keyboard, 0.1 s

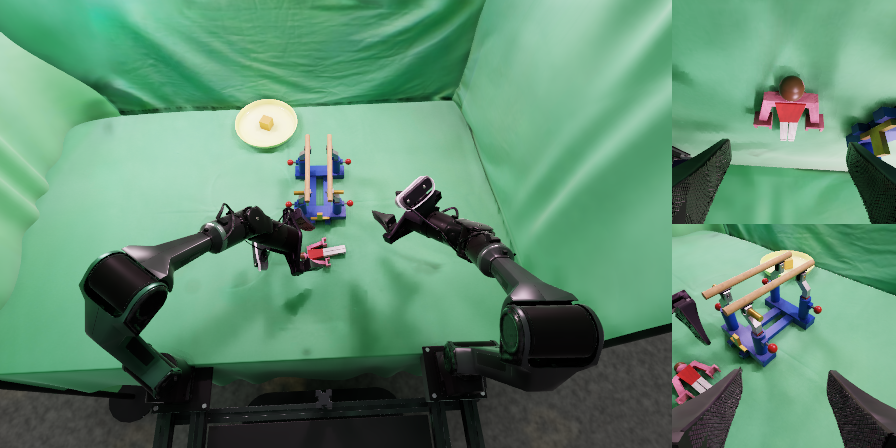R 130 730 420, -59 51 63, 73 0 68, 69. L -45 825 360, 63 77 11, -18 1 98, 99. Camera 883, 1 89 46, 100 -1 0

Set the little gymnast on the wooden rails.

L> d7 f8 w1
